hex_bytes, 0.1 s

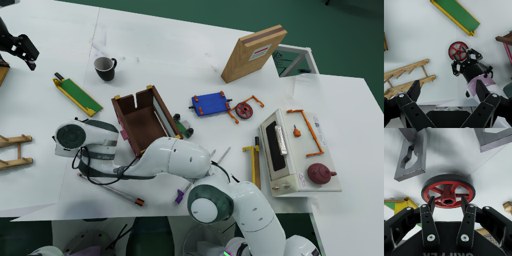R -360 835 357, -37 83 43, -77 -1 -64, 52. L -405 500 390, -2 100 -5, 100 2 0, 88. Camera 868, 17 89 43, 98 -19 0

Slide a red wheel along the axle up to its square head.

80080080080080080066C800800800800800800000
